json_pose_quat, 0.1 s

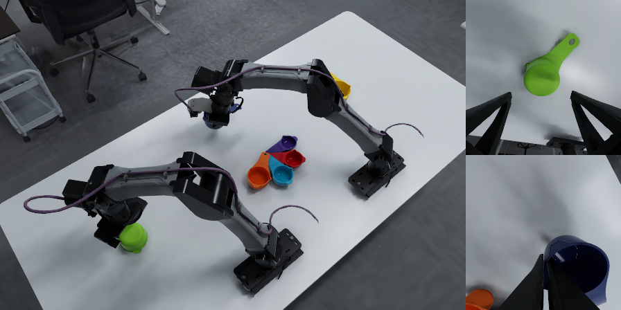R 437 87 70, 18 17 -97, 76 -65 2, 4. L 290 491 85, 0 -1 -100, 40 -91 1, 89. Camera -193 520 1059, 42 -35 -84, -62 -78 1
{"right": {"position": [0.437, 0.087, 0.070], "rotation": [0.040, -0.901, -0.416, -0.117], "gripper": 0.004}, "left": {"position": [0.290, 0.491, 0.085], "rotation": [0.003, 0.978, 0.207, -0.003], "gripper": 0.089}}

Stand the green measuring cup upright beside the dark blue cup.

{"right": {"position": [0.433, 0.083, 0.096], "rotation": [0.039, -0.902, -0.416, -0.106], "gripper": 0.000}, "left": {"gripper": 0.090}}
